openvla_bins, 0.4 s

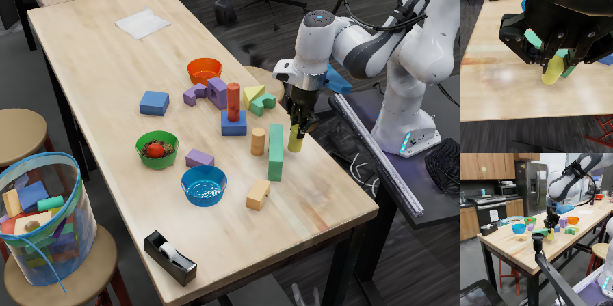R 187 -61 1372, -5 73 68, -43 -63 65, 32. Camera 986, 0 -73 -69

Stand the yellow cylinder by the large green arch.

127 130 130 128 128 128 1
